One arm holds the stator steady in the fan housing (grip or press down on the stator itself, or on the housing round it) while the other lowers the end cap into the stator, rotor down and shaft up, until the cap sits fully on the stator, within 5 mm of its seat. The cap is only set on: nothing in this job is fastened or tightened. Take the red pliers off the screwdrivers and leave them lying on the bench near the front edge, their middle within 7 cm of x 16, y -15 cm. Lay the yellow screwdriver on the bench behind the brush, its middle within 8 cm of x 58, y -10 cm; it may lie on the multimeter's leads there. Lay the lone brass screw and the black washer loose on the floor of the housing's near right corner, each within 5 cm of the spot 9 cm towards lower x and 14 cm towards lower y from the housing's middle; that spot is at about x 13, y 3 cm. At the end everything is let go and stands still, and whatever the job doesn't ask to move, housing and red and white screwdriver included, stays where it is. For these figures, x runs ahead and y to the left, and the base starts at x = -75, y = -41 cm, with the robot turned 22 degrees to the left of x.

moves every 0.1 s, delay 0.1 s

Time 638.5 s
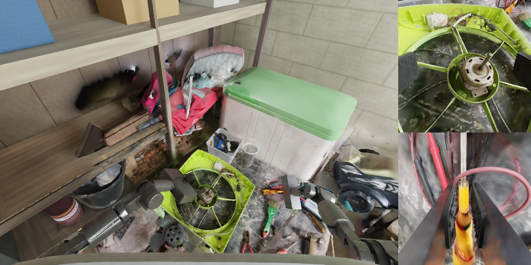C542 R619749398504587550503550413013e612642289 L499702383561564546559500420094e403649283 E500543

R499503500
R500503501
R500502501
hold
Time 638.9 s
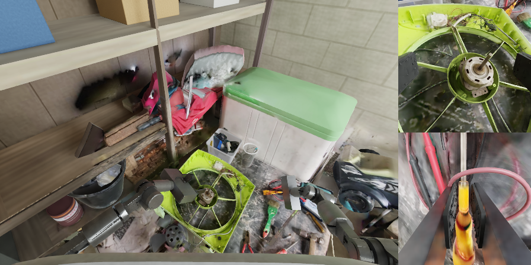C542 R619750398504587550503550413013e611641291 L499702383561564546559500420094e403649283 E500543

hold
hold
hold
R500500500500500500514
R500500500500500500512
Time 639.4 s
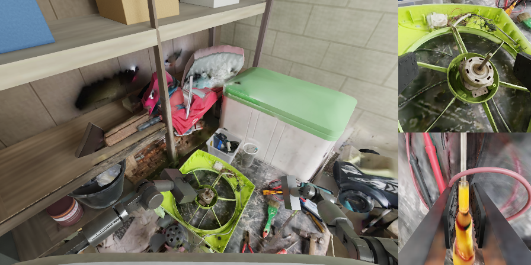C542 R619750398504587550503550413017e611641291 L499702383561564546559500420094e403649283 E500543

hold
hold
hold
hold
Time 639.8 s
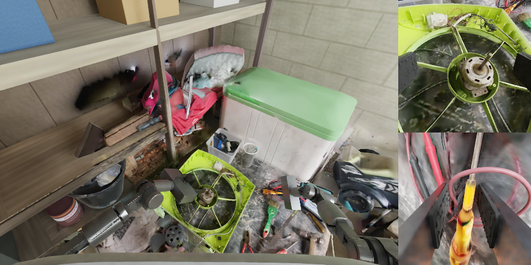C542 R619750398504587550503550413026e611642290 L499702383561564546559500420094e403649283 E500543

R499493495
R499485491
R500477483
R501469478
